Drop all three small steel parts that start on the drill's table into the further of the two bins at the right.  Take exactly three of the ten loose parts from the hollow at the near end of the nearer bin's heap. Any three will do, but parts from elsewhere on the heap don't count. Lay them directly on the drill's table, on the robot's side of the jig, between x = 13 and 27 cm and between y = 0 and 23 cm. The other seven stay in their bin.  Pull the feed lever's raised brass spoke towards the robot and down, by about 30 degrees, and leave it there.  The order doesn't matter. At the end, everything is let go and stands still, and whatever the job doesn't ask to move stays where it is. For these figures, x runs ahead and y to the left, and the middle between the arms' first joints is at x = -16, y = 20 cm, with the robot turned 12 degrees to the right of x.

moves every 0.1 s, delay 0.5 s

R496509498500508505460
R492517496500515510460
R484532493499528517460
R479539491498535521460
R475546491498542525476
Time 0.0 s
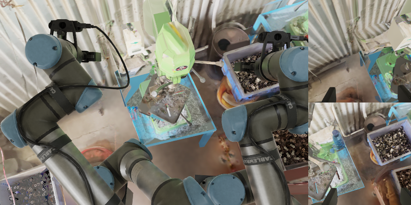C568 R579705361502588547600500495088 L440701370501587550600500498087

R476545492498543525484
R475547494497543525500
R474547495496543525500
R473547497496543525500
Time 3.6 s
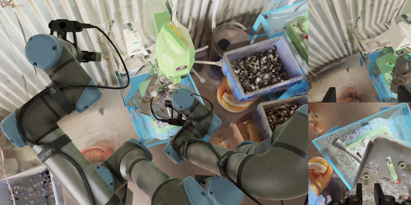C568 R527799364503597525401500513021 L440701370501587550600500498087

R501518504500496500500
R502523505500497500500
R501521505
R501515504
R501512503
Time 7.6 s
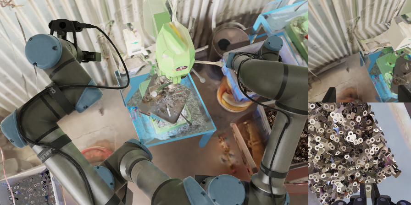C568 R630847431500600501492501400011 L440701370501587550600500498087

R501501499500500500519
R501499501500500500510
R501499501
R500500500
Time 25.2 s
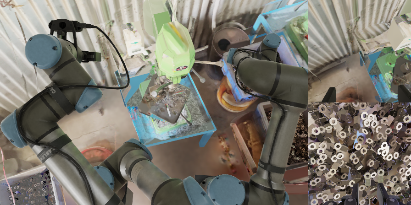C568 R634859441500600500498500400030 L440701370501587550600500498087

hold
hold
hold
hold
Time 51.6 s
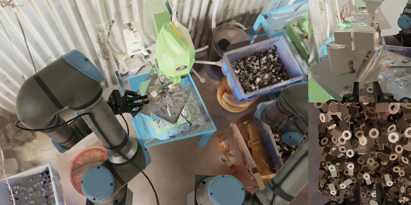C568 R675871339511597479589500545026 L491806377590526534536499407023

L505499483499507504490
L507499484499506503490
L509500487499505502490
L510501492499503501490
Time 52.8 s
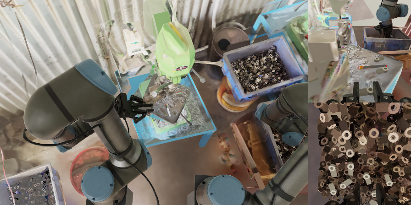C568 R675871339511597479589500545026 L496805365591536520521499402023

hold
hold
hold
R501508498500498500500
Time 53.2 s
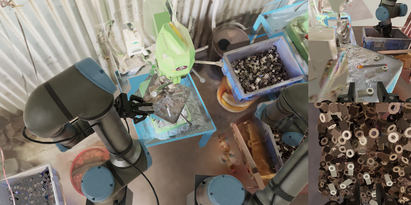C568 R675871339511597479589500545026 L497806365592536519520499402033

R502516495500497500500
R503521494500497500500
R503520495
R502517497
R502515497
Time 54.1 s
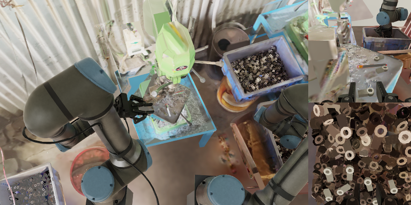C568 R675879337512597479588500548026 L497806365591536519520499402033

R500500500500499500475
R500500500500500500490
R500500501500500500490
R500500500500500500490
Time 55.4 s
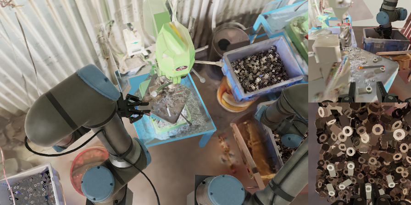C568 R675866339511597480591498542011 L489798365590538520523497403033

R438455511509541498490 L466443505486483513500
R429467511508540499490 L471442503487482513500
R427471511507539499490 L473442502487481512500
R425476511507539500490 L476442501489479512500
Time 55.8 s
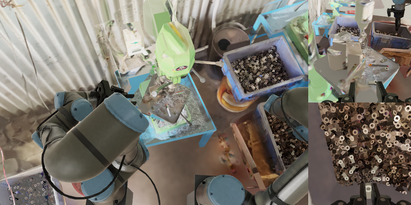C568 R669839342509598485600492502011 L474781368582552525536487408033

R424477511507539500490 L477443500490478512500
R424479510507539501490 L479443500492477511500
R424478510506538502490 L480443500493477511500
R425478510506538503490 L480442500495476510500
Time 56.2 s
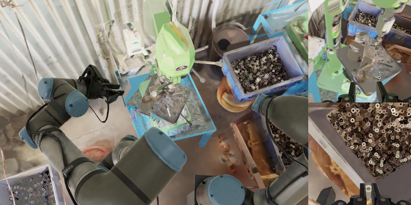C568 R645825346505600492587492451011 L462760370566569531558480421033

R424478510506538503490 L479442500495476510500
R424479510505539503490 L479442499497476509500
R424479510505539504490 L479442500498476510500
R424478510505539505490 L481445499500477509500
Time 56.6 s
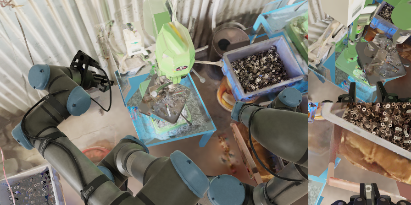C568 R617817350501600498553498415011 L454740370545581539581482444033

R423478509505538506490 L482449500501478508500
R424479509504538507490 L486460499502483506500
R424480509503538507490 L489469500502487505500
R424482510503540508490 L495484500501493502500
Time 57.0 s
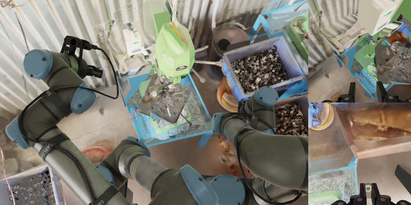C568 R590810354499600505506505400011 L446719370521587545596491472033

R423483512503541509490 L499492500
R429489514503540510490
R434493516502537510490
R451500514501529508490
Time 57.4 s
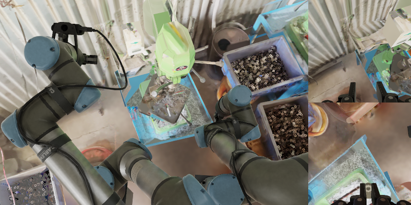C568 R562802357495599512458509410011 L440703370503587549600499495033

R463502512501523506490
R483503507501512503490
R492501503501505501490
hold
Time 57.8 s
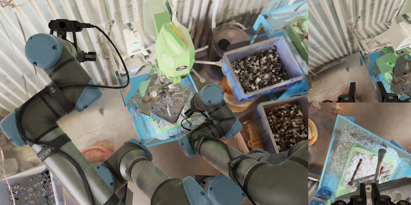C568 R536798362491598519419504442011 L440702370501587550600500498033

hold
hold
hold
R499509502
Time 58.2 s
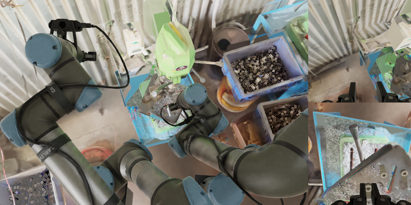C568 R527798365490597522409500459011 L440702370501587550600500498033

R498518504
R498523505
R499521504
R499515503
R499512502
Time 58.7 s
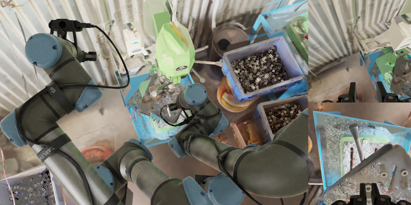C568 R527799365490597522409500459011 L440702370501587550600500498033

R500505501500500501514
R500503500500500501510
R501500500500500500510
hold
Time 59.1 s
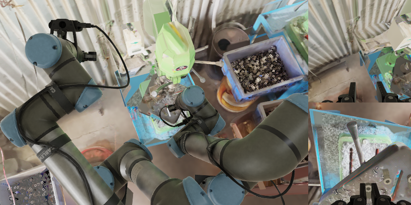C568 R526806367490597522409500459011 L440702370501587550600500498033

hold
hold
hold
R499486497
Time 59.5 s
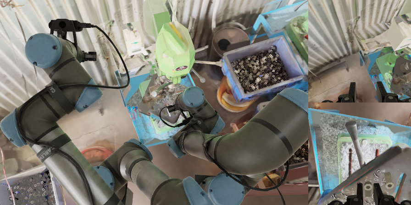C568 R526808367490597522409500459023 L440702370501587550600500498033

R500473494
R475471490506499503500
R451479489511497506500
R436491488514496507500
R441495491513497506500
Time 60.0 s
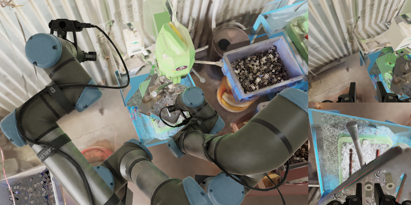C568 R526807367490597522409500459021 L440702370501587550600500498033

R455500493510498504500
R466500494508498504500
R484501497504499502500
R494501498
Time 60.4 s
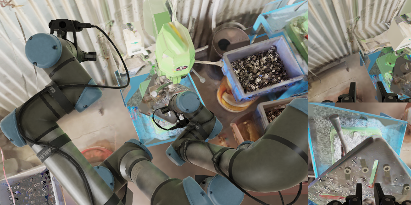C568 R512798363484593532410499456021 L440702370501587550600500498033

hold
hold
hold
hold
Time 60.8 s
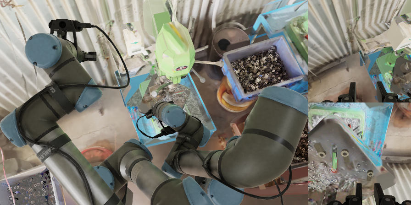C568 R498798361478588542411499454021 L440702370501587550600500498033

R498508503500502499500
R496515506500503500500
R495519508500503500500
R496518507
R497515506
R498512506
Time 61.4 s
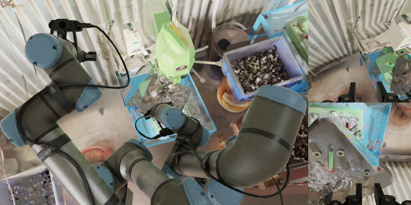C568 R498798361479588542411500455021 L440702370501587550600500498033

R499509505
R499507504
R500504502500501500480
R500501501500501500480
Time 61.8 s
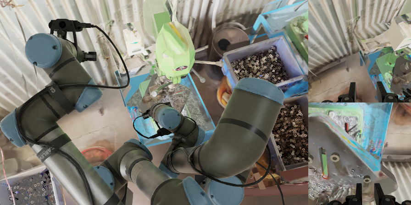C568 R496805364480588543410500457021 L440701370501587550600500498033

R500500500500500500480
R500500500500500500490
R500500500500500500490
R500500500500500500490
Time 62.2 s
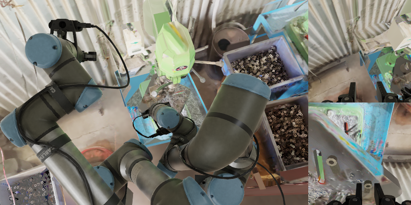C568 R496808365480588542410500457021 L440701370501587550600500498033

hold
hold
hold
hold
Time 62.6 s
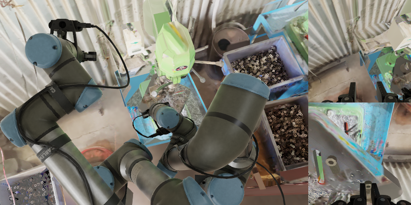C568 R496808365480588543409500458011 L440701370501587550600500498033

R502486499
R504472499
R528472505499498498490
R552484511499495497490
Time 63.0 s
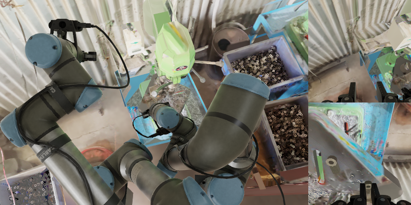C568 R496808365480588543409500457011 L440701370501587550600500498033

R573498516498493495490
R574502516498493496490
R575506518498493495490
R575506518499493496490
R575507518499492495490
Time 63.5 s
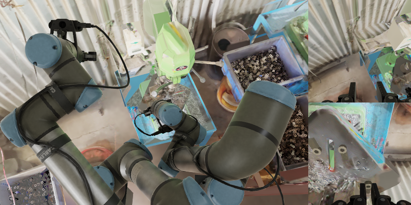C568 R505800367481589541411501455011 L440701370501587550600500498033

R574507518498492495490
R573510521497491494490
R572512523497491494490
R571516528497489494490
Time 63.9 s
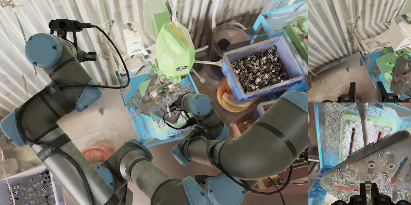C568 R532801373482591538415505447011 L440701370501587550600500498033

R569518530497487494490
R566522534496485493490
R564524535496484492490
R560527539495483492490
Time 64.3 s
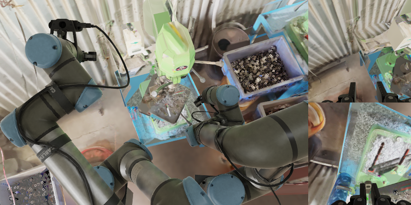C568 R558804380485593533422509438011 L440701370501587550600500498033

R558529540494482492490
R556530542494481492490
R556531542494480492490
R556531543493480493490
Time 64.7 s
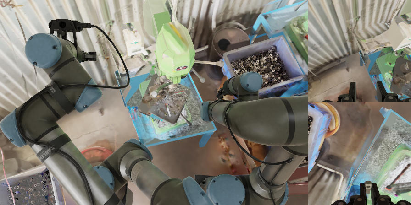C568 R583812392487596526435512425011 L440701370501587550600500498033

R556531543493480494490
R556533542493481494490
R555535541493481495490
R550543538493483495490
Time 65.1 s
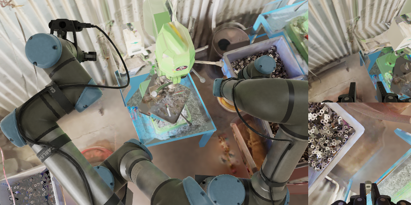C568 R603822407492598517456512411011 L440701370501587550600500498033

R546548536494485497490
R536553529496489498490
R529552524497492499490
R518543515498496499490
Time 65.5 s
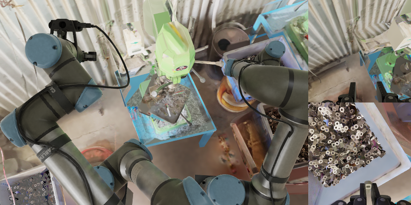C568 R624834423497600507480506402011 L440701370501587550600500498033

R514533511498497499490
R507517504499499499519
R504508501500499500519
R501501498500500500519
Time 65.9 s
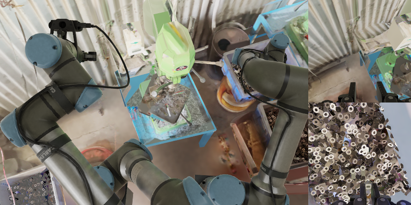C568 R638852435499600501496501400011 L440701370501587550600500498033

R501500499500500500510
hold
hold
hold
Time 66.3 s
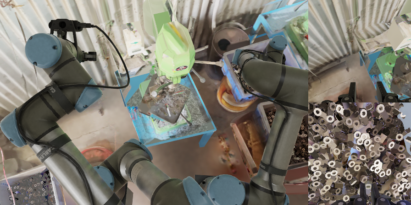C568 R641860438500600500498500400020 L440701370501587550600500498033

hold
R498485497
R496471494
R491447489502500501500
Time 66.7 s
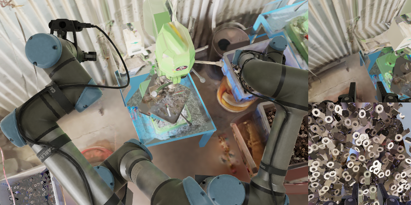C568 R641860438500600500499500400030 L440701370501587550600500498033

R488435486
R485426481504501501500
R484427478504501501500
R481429474506501502517
R479429473506500502517
R478431469507501502516
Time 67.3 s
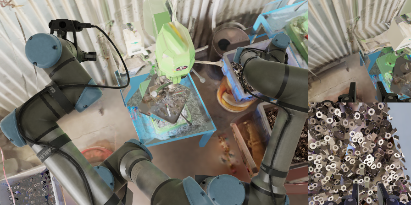C568 R639844434499600501498501400030 L440701370501587550600500498033

R478431469507501502500
R478432468507501502500
R477432469507501502500
R477432468507501502500
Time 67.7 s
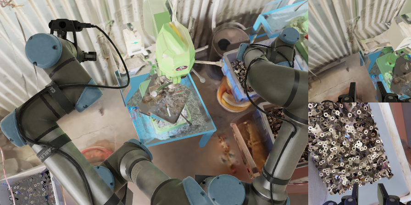C568 R633818425497600507497507400043 L440701370501587550600500498033

R477433468507501503500
R478432468506500503500
R478433467506500503500
R477432467507501502500
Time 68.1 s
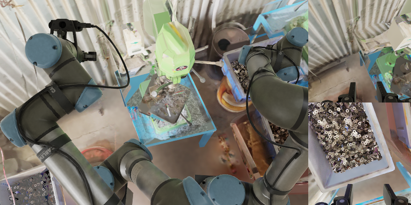C568 R625793413495599516496516401047 L440701370501587550600500498033

R477433467507501502500
R474433468507501502500
R472435468506500503500
R465438469507501503500
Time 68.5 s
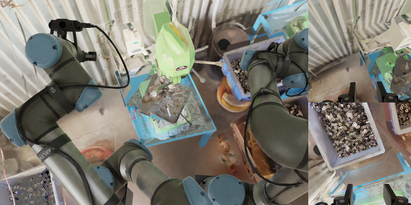C568 R617768401492597524494524403047 L440701370501587550600500498033

R461440469507501503500
R452446471507501502500
R447450472506500502500
R438460476506500502500
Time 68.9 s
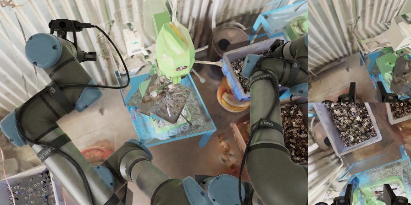C568 R608744390490594533492532406047 L440701370501587550600500498033

R434466478506501502500
R433479483505501502500
R437486487503501502500
R451494492502500501500
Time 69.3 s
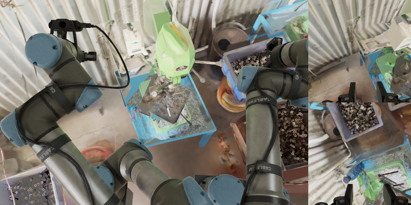C568 R592723379488590541490540409047 L440701370501587550600500498033

R462496494
R482499497
R492500499
hold
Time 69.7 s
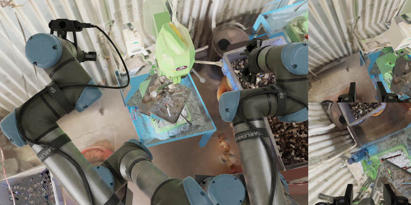C568 R568714372486587547488545412047 L440701370501587550600500498033

hold
hold
R498509505
R496518510
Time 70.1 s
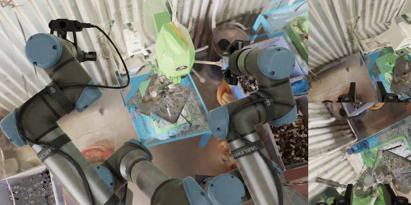C568 R559713371486587548488546412047 L440701370501587550600500498033

R495523512
R496521511
R497516508
R498513507
R499506503501500500481
R499503502501500500481
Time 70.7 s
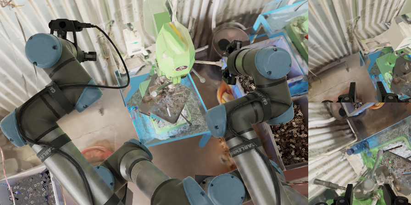C568 R558718373486587548488546412047 L440701370501587550600500498033

R500500500500500500481
hold
hold
hold
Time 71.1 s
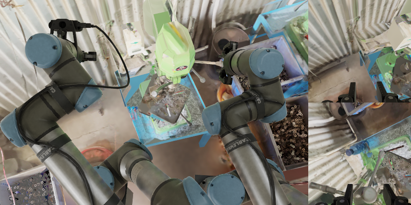C568 R557723376486587548488546412046 L440701370501587550600500498033

hold
R501505494503503503500
R502511488506506505500
R503518485509509507500
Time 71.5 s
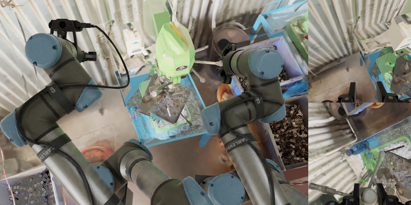C568 R557723376486587548488546412028 L440701370501587550600500498033

R503520486509509507500
R502522488510508508500
R502522489510508508500
R502520491509506507500
R502518493507506506500
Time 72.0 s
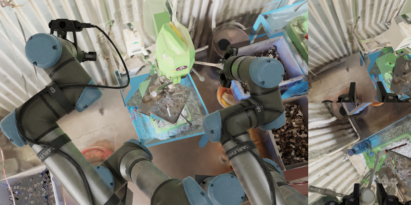C568 R558726373485583554480551416028 L440701370501587550600500498033

R501514496505503505500
R500511497504503504500
R500506498
R500503499
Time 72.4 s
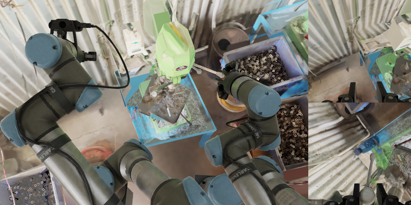C568 R559733369483573566467559426028 L440701370501587550600500498033

hold
hold
hold
hold
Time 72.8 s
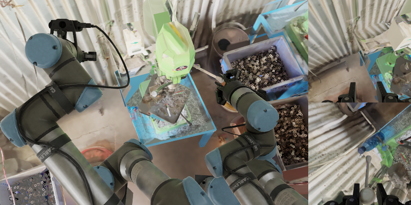C568 R559737368482569571461561431028 L440701370501587550600500498033

R500500500500500500519
R501499501500500500519
R503492493500500500519
R505484486500500500506
R506475476
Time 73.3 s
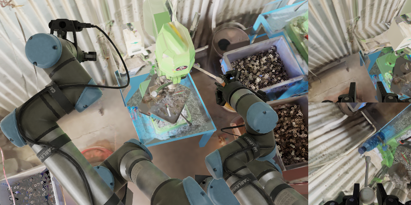C568 R559737368482569571461561431028 L440701370501587550600500498033

R507471472
R506474475
R505479480
R502490491
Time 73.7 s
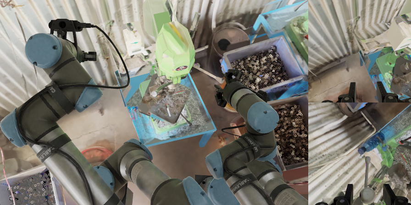C568 R560735365482569570461561431046 L440701370501587550600500498033

R501494496
hold
hold
hold
